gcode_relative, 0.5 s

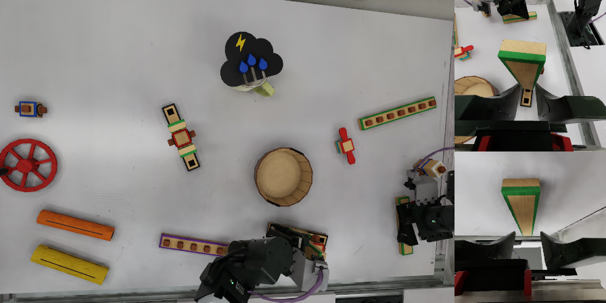R 210 -409 27, -32 -6 -95, 16 -99 1, 60. L 213 -69 78, -9 -93 -37, -100 9 0, 32. Camera 449 208 702, -5 -17 -98, 4 -99 16

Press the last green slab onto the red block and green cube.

T1 G91 G1 X-1.1 Y0.4 Z0.2 A-0.2 B0.0 C-0.2 S59.7
T2 G91 G1 X-0.1 Y-1.4 Z1.9 A-0.3 B-0.2 C-0.4 S19.5
